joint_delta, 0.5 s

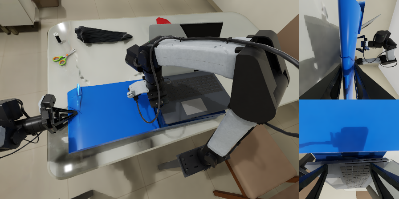R joints 28 107 76 -67 11 -57, 283 -194 107, -4 -23 -97, 100 -7 -2, 98. L joints -2 119 33 40 78 -44, 295 132 80, 10 -98 -15, 0 -15 99, 29. Camera 38 -12 599, 42 -27 -87, -32 -94 14

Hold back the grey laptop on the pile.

R499500501510492493500 L559479514311477661471
